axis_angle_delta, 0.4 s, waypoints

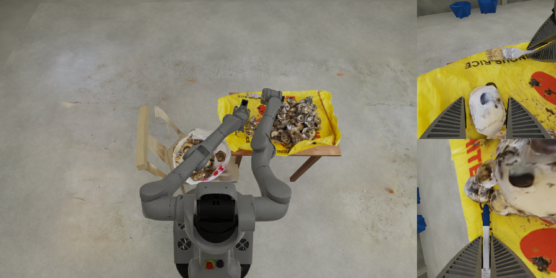R 823 -344 33, 61 -6 -79, -78 16 -61, 12. L 721 -192 36, 71 -16 -68, -27 -96 -6, 72. Camera -153 11 1285, 46 1 -89, 1 -100 -1

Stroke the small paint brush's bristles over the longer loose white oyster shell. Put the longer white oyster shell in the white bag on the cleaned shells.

right position: 0.0 0.0 0.0; rotation: 0.20 -0.64 -0.74 0.3; gripper: 0.0
left position: 0.0 -0.1 0.1; rotation: -0.64 0.03 0.77 0.2; gripper: 4.8
